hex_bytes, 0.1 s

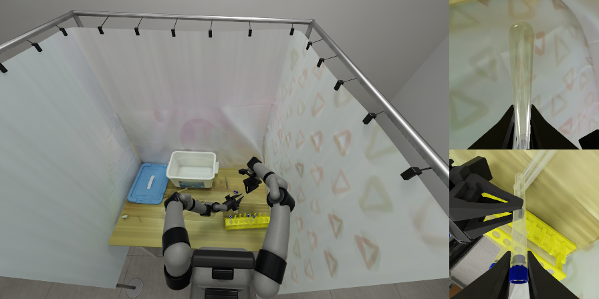R 168 1010 512, -20 95 -25, 78 32 54, 15. L 133 1074 513, 79 10 61, -54 -35 76, 14. Camera 1235, 2 77 64, 100 -2 0

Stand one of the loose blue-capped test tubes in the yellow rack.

8037FC7FF800800800EA67ED81080F80F7F4808A4D
